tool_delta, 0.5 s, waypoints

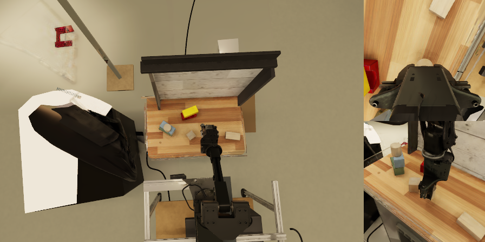R 93 856 72, 1 100 2, 36 1 -93, 28. Camera 910, 0 99 16, 100 0 0

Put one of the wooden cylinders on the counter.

R501507521499499496490
